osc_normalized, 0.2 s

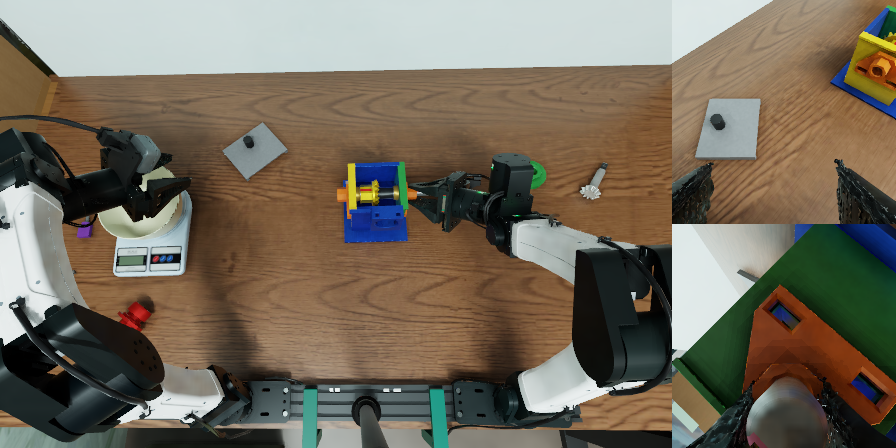R 385 -94 97, 41 81 -41, -69 -1 -72, 27. L 362 323 250, 56 -63 -54, -76 -65 -4, 50. Camera 68 33 799, 34 4 -94, 0 -100 -4

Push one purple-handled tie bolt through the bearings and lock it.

[0.000, 0.000, 0.000, 0.000, 0.000, 0.000, 0.47, -0.021, 0.132, -0.008, -0.003, -0.001, 0.105, -0.09]
